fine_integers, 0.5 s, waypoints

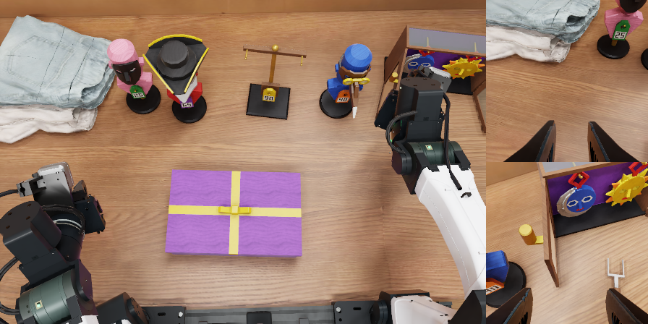R 394 -295 188, 71 -32 -63, -43 -90 -2, 47. L 234 321 205, 81 15 -57, 19 -98 1, 22. Camera 34 33 899, 33 -1 -94, -2 -100 0
39370,-29470,18792,26216,-6086,12543,4712,23406,32075,20492,-27003,-2646,-14132,2183

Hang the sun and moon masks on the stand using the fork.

29825,-31973,7823,25624,-7371,11851,4768,23417,32049,20490,-27004,-2642,-14134,2180
